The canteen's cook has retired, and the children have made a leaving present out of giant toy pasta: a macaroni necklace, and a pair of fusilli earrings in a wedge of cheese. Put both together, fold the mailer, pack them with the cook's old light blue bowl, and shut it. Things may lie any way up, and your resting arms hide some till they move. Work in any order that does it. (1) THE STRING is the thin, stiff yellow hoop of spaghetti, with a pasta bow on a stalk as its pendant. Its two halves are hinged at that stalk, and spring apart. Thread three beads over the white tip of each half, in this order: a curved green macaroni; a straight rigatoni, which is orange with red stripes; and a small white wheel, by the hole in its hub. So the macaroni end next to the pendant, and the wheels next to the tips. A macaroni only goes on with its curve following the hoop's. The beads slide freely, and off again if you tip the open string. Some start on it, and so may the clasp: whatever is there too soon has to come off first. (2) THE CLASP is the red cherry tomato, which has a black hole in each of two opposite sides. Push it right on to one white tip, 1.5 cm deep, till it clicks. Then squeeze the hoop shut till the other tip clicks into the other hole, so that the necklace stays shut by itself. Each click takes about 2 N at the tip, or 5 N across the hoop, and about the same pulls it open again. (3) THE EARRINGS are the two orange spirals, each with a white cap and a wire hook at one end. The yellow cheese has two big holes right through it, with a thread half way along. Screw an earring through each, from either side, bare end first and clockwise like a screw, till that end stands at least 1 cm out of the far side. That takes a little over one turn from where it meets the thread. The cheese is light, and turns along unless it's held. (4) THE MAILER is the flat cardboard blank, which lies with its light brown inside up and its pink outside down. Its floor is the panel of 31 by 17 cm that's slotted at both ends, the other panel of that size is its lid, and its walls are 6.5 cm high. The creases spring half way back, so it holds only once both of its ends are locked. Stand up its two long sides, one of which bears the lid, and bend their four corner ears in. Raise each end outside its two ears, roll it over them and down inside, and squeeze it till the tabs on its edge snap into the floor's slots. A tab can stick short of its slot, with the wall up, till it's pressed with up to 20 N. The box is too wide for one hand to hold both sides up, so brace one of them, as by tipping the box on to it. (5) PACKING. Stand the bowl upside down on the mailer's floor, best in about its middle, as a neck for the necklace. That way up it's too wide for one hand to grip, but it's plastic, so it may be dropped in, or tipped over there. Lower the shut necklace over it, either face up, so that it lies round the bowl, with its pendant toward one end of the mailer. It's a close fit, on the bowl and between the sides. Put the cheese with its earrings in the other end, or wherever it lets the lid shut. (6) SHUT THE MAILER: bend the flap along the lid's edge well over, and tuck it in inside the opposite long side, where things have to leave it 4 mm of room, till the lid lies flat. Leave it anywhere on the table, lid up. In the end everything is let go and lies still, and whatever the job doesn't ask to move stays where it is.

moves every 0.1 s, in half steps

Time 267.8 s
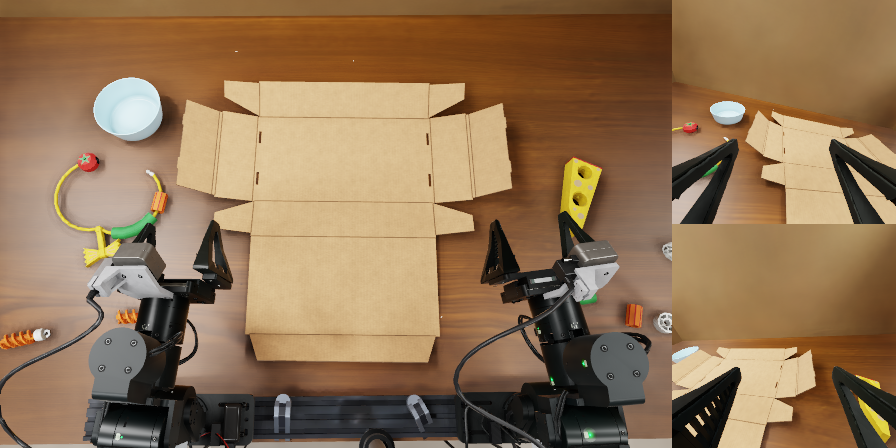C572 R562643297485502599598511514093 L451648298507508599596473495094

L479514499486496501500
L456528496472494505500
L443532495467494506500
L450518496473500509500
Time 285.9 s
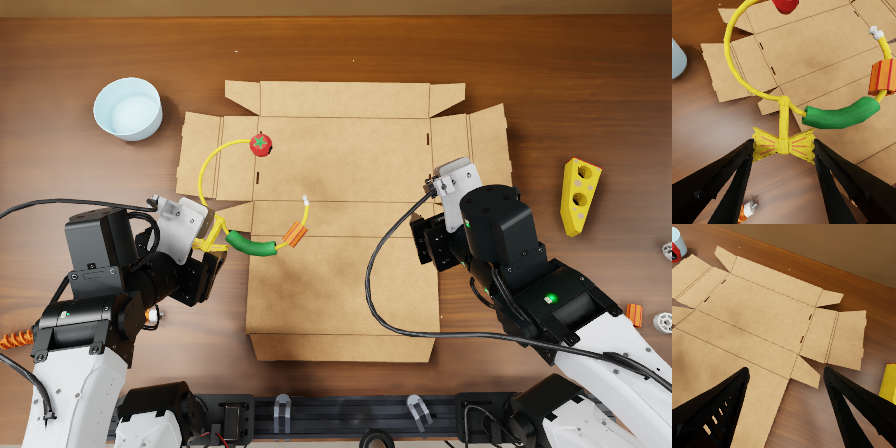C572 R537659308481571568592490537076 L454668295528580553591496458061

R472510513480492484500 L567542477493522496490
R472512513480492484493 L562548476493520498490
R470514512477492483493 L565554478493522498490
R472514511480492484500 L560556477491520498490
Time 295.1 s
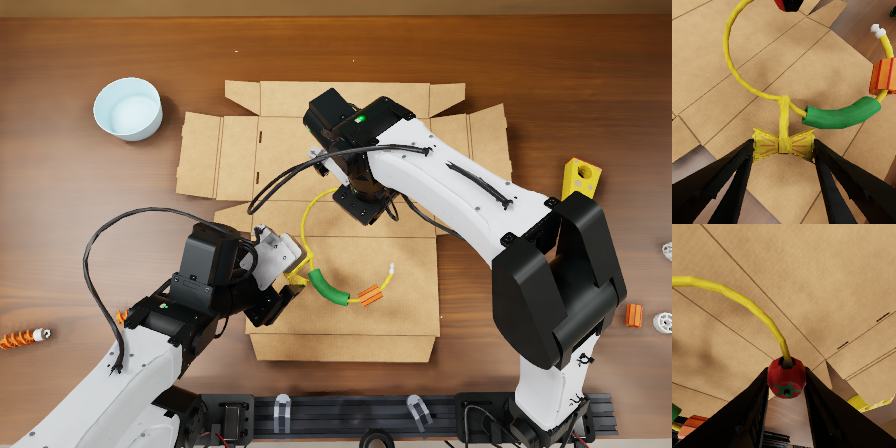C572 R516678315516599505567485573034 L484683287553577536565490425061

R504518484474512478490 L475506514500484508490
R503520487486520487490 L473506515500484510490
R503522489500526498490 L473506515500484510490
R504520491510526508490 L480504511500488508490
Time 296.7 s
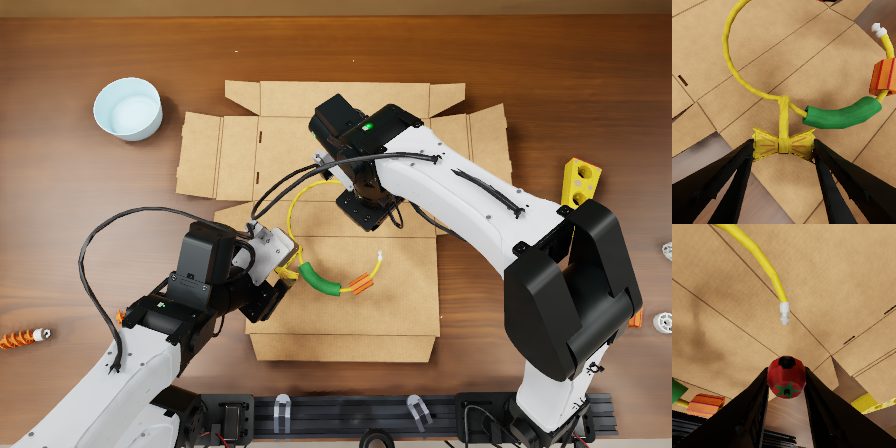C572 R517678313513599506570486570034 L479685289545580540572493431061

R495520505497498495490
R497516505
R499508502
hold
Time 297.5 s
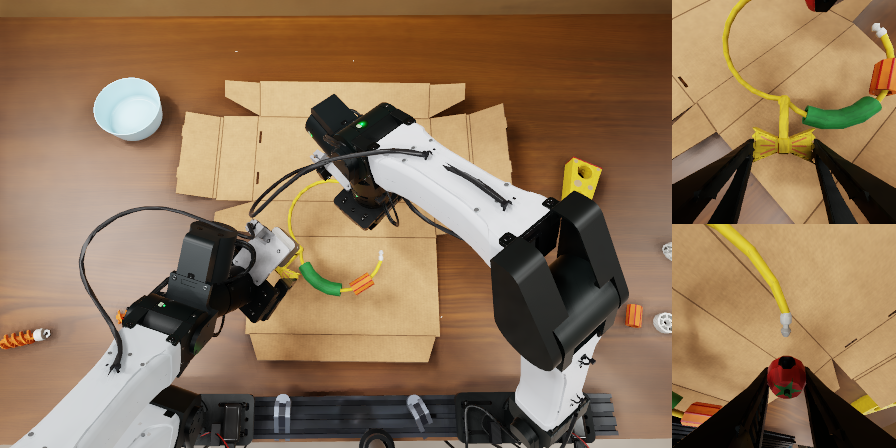C572 R516680313515599505569486571034 L480684290545580540572493431061

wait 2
R511468495500502500490
R520432489
R539446484502506501490
R553466481508506506490
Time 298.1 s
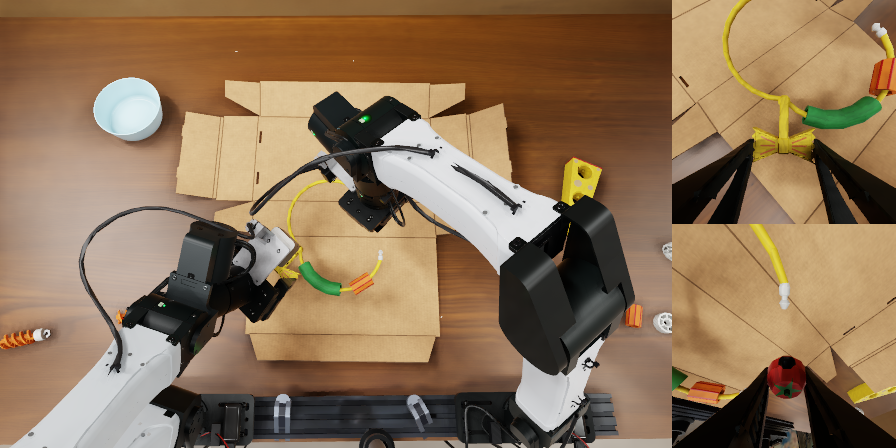C572 R520676310518598502570486571034 L479684290545580540572494431061

R575490471505510505490
R561502473500506502490
R560510469500506500490
R564514466502506501490
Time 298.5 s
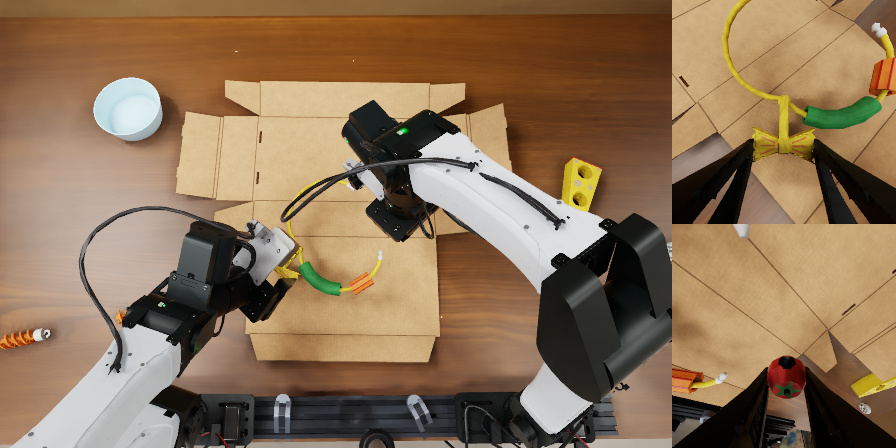C572 R528677307518598501572486568034 L479684290545580540572494431061

R581516460500508500490
R561506471
R559510471502504500490
R564516466502504501490
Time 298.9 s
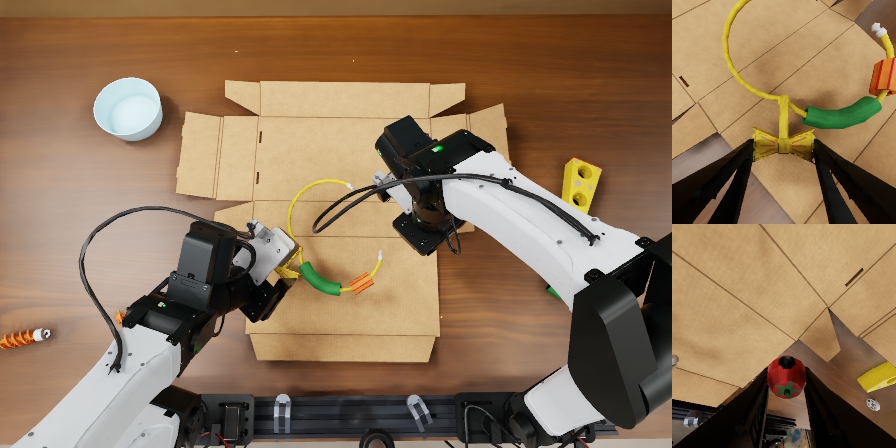C572 R540680302518598499575486565034 L479684290545580540572494431061

R580520458500508500490
R560512469
R558512467502504500490
R563518464502504500490
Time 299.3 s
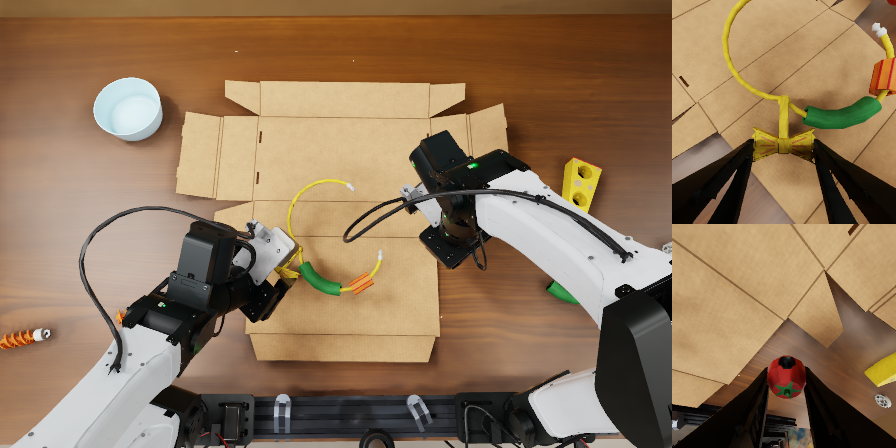C572 R550684297519598498578486561034 L479684290545580540572494431061

R574520459500506498490
R558516467
R539524476
R526530481
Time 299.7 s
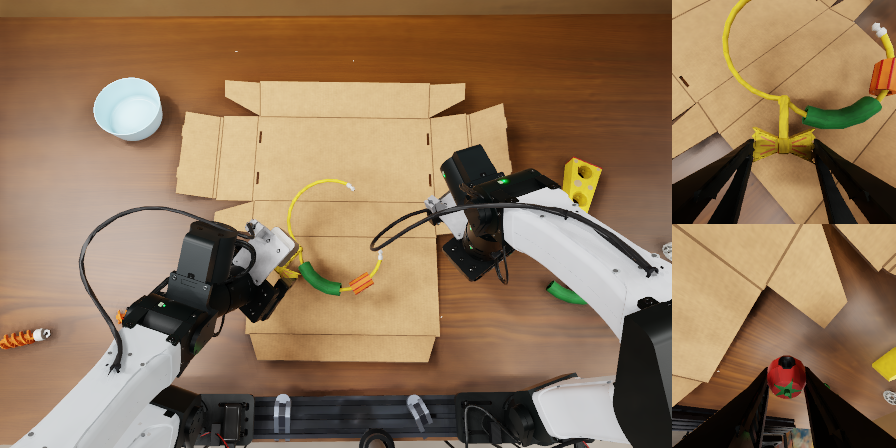C572 R558687294519598498579486559034 L479684290545580540572494431061

R522532480
R519530479498500500490
R516526482
R516526482
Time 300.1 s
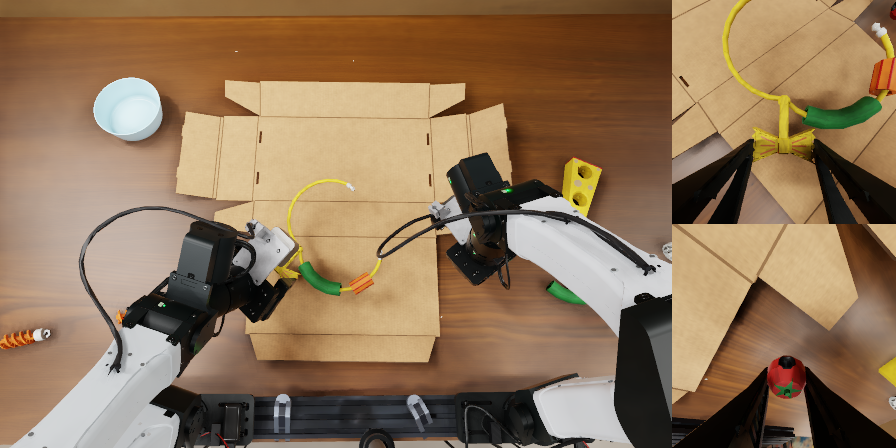C572 R559691294519598499579485559034 L479684290545580540572494431061

R514526480
R515528478
R515528478496502499490
R515526478
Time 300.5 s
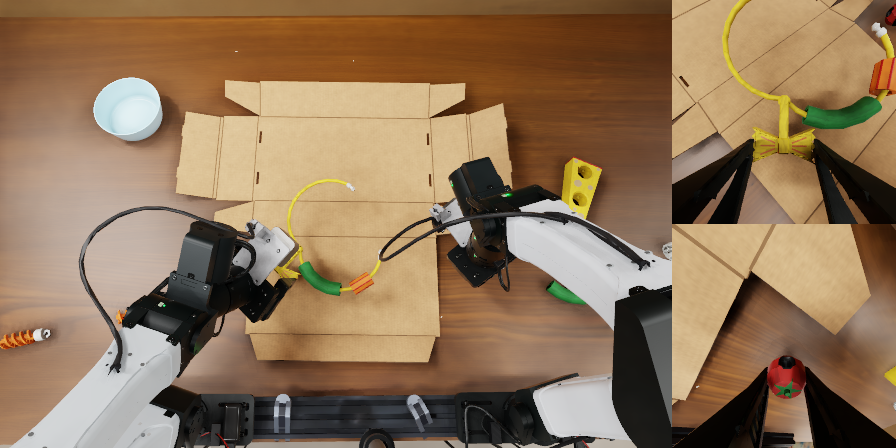C572 R560694293519598499579485559034 L479684290545580540572494431061

R511520479
R510514481
R510512481
R510512481
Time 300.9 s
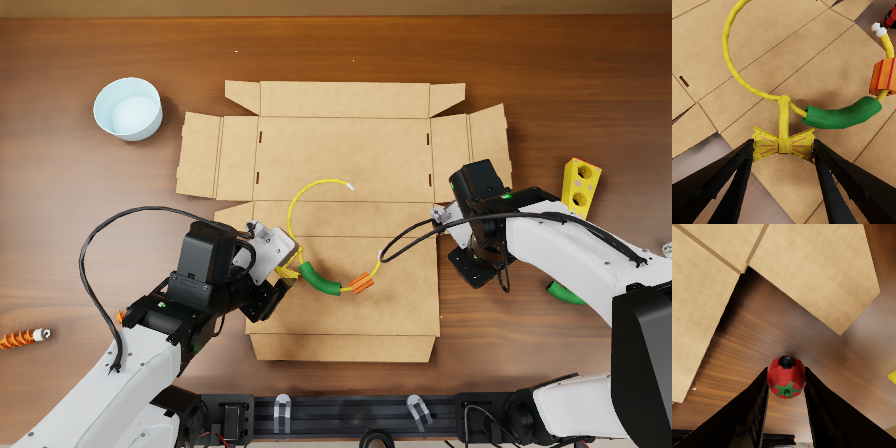C572 R561695293519598498579486559034 L479684290545580540572494431061

R510512481
R507506486
R503502495
hold
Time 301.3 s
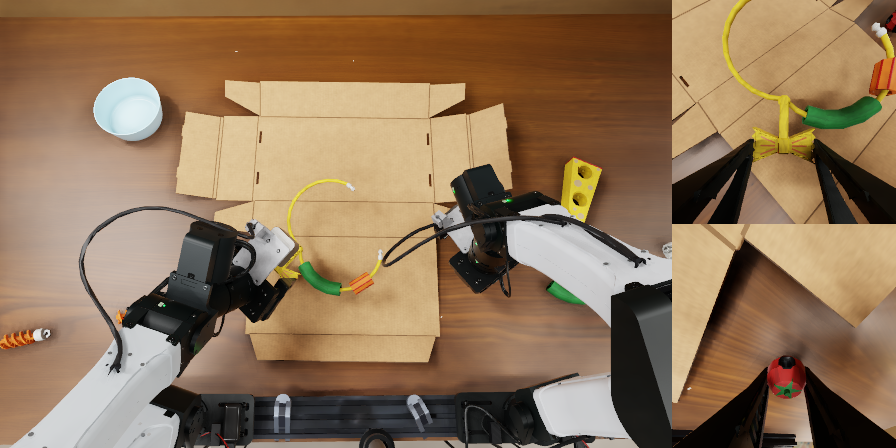C572 R562696291519598497579486559034 L479684290545580540572494431061

hold
R501500498500502500522
R501500498500502500522
R495462497500502500514
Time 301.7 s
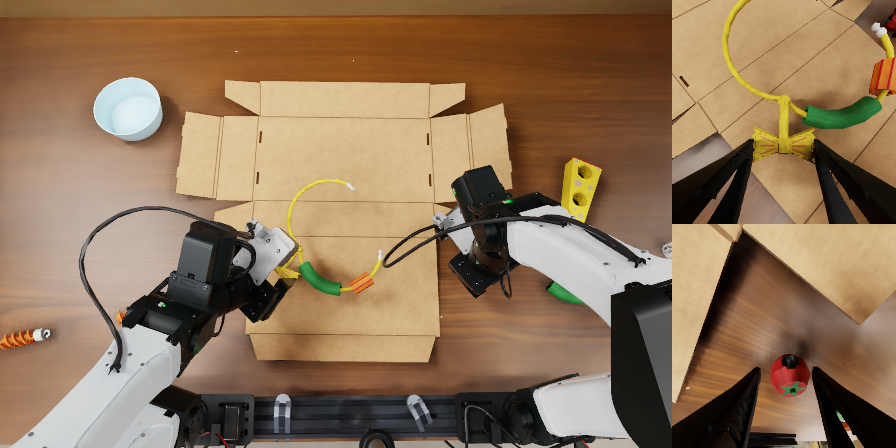C572 R562696290520598495579487559054 L479684290545580540572494431061

R486422501
R491410513513516503500
R494416532528532505500
R507442519526542504500
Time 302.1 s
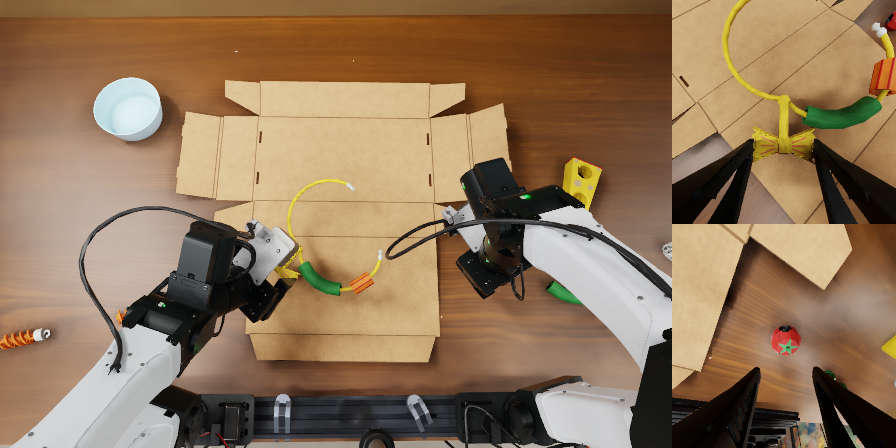C572 R563685288519598496584485553054 L479684290545580540572494431060

R515458513521548503500
R523468511521552503500
R524472504521554501500
R526478498519554502500
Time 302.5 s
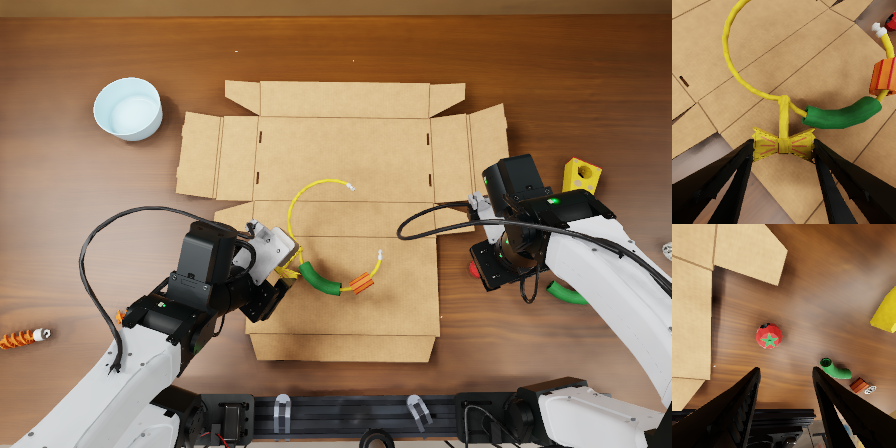C572 R566681290518598502594482529054 L479684290545580540572494431060

R527484491516554500500
R529488491516554500500
R529488493516552500500
R531488492516552500500
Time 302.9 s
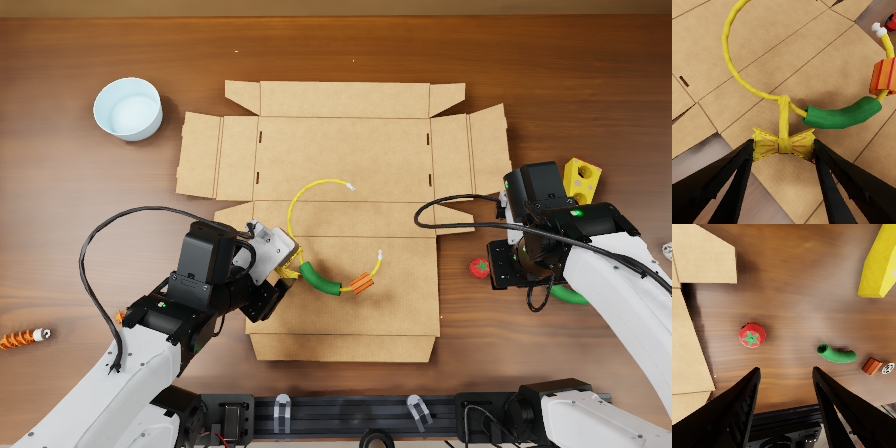C572 R571680288519598504598481502054 L479684290545580540572494431060

R531486492517552502500
R529488493519554502500
R529488493519554502500
R530490495518554500500
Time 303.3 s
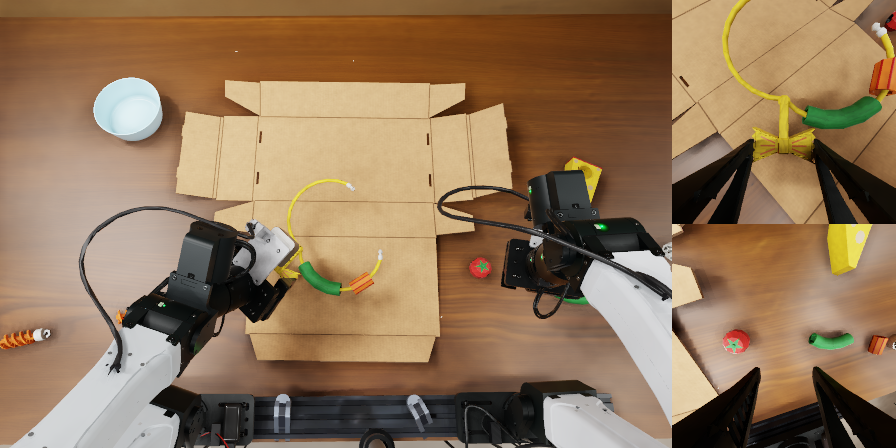C572 R576679286519598506596482479054 L479684290545580540572494431060

R530490495518554500500
R530490495518552500500
R532490494518552500500
R532492496518552500500
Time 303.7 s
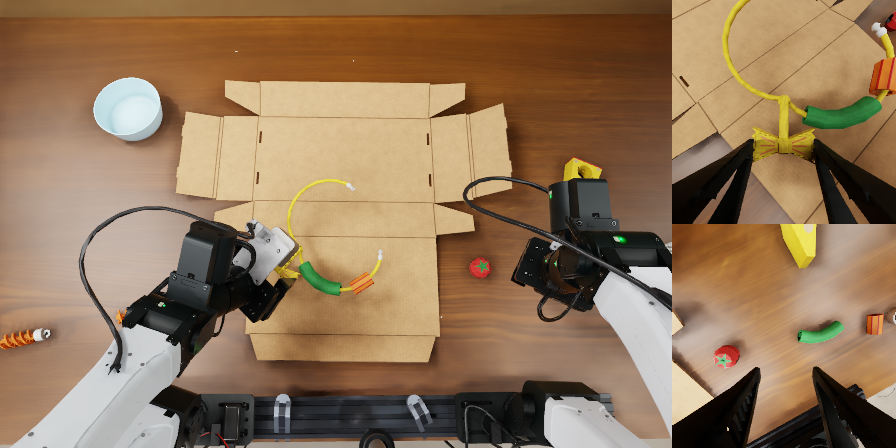C572 R581678285521597509587485453054 L479684290545580540572494431060

R532492494518554500500
R532494494518554500500
R532492494520554499500
R532494494518552500500
